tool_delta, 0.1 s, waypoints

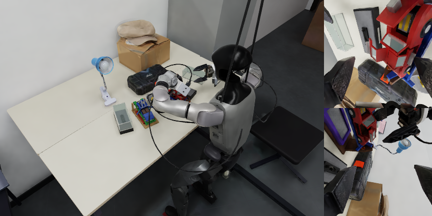R 183 810 1064, -94 16 -29, -13 -98 -14, 82. L 76 839 990, 23 83 50, -57 53 -63, 82. Camera 961, 0 71 71, 100 0 0

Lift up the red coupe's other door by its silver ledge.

R500500500499500501499 L499489484500499499499
